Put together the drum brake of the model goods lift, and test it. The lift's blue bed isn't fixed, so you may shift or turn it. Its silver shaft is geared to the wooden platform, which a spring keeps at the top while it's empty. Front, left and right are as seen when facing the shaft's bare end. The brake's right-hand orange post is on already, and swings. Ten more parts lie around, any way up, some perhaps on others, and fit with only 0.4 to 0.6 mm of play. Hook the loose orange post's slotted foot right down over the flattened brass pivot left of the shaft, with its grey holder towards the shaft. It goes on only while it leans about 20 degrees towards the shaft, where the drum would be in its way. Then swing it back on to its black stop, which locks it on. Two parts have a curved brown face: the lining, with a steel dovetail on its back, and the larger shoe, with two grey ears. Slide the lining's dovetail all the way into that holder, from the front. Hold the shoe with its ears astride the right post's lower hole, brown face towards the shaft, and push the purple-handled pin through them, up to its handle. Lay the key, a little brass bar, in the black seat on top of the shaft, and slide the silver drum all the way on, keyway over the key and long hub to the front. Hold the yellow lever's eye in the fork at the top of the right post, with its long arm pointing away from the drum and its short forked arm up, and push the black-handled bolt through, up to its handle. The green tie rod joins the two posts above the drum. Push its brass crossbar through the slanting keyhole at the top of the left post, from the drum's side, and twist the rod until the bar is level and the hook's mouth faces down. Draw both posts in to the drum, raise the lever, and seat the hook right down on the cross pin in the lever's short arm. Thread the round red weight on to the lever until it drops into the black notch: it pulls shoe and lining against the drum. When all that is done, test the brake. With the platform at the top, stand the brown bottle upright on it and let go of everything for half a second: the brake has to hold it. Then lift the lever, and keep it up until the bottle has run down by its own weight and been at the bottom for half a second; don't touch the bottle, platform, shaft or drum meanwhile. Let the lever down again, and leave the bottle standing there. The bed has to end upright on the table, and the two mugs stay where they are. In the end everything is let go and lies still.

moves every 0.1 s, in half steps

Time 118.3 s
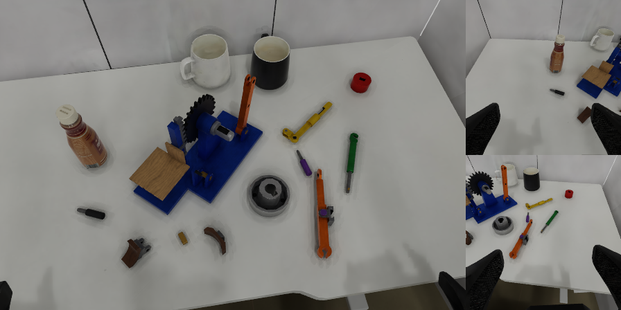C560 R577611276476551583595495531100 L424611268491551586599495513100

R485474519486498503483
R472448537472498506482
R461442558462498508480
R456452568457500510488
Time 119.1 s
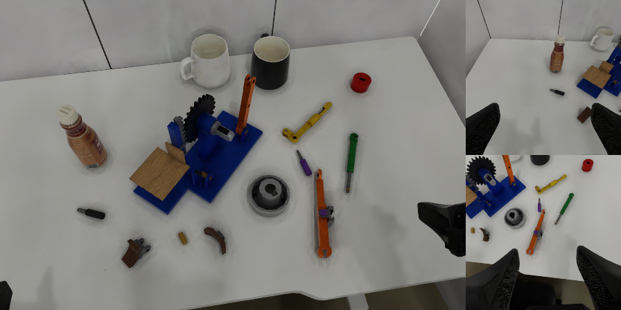C560 R567604293473577557595511531062 L424611268491551586599495513100

R471516558468502504492
R475514551474502503500
R475524551472504504493
R475532555468506504493
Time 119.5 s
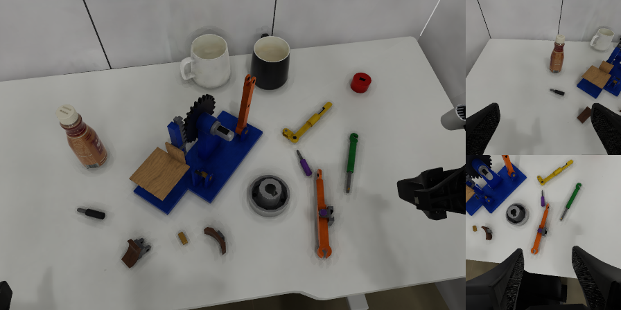C560 R563607300472585546595516529053 L424611268491551586599495513100

R477528551472506502500
R477536551470506502494
R477548551468506502494
R478542545472504502500
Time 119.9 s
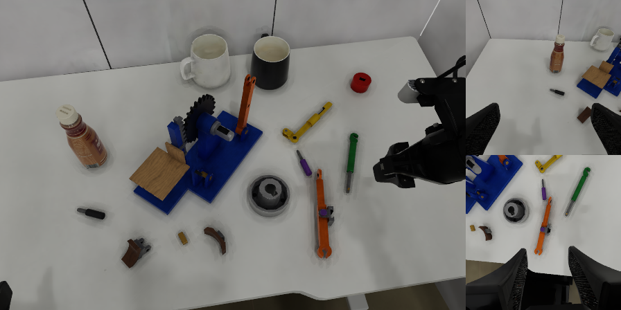C560 R559616310473592527595521522045 L424611268491551586599495513100

R479550545470506502500
R481556545470508502500
R484554541470508502500
R484560537470508502500
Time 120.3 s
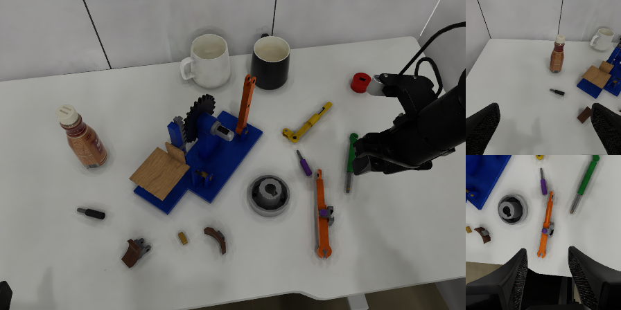C560 R556626316473596512596525516045 L424611268491551586599495513100

R482566537470508502500
R484566533470508502500
R486570529470508502500
R487572525470508502500
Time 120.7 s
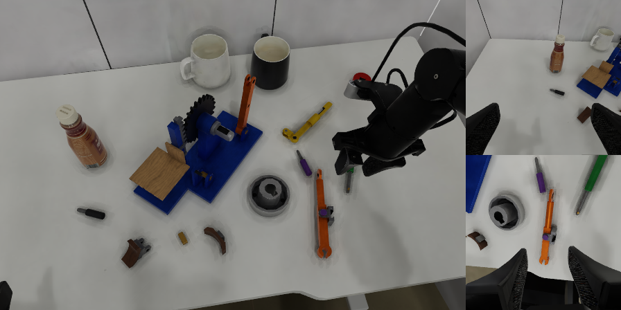C560 R553638321473596497596527508045 L424611268491551586599495513100

R487570521472508500500
R491548516480508501500
R495540512484508501500
R495534510486506501500
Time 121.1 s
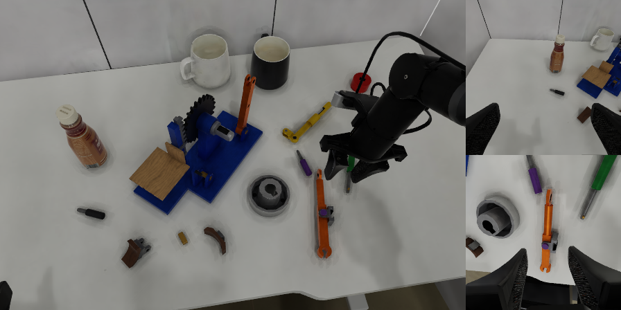C560 R551648323473595486596528502045 L424611268491551586599495513100

R496534508486506501500
R498530508488506501500
R498524508490506501500
R500518508492504502500
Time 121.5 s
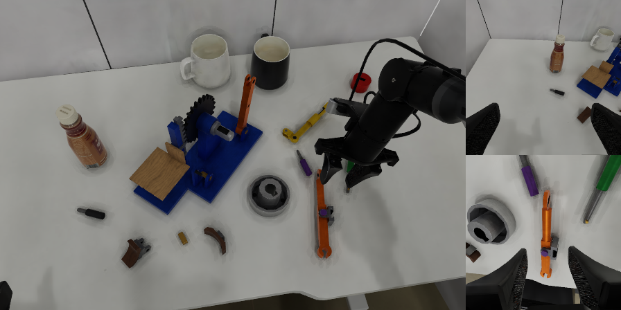C560 R551653323473594481596528499045 L424611268491551586599495513100

R500516506492504500500
R500514506492504500500
R500514506492504500500
R500514504492504502500
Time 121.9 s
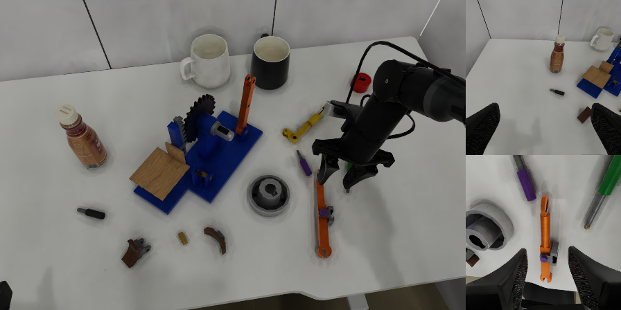C560 R550656324473594478596527497045 L424611268491551586599495513100

R500508502494504502500
hold
hold
hold
hold
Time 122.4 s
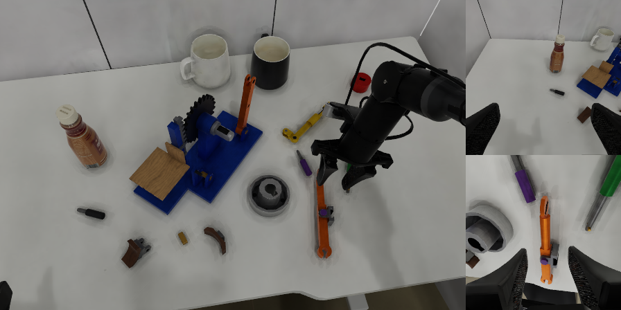C560 R550657325472593477596528496045 L424611268491551586599495513100

hold
hold
hold
hold
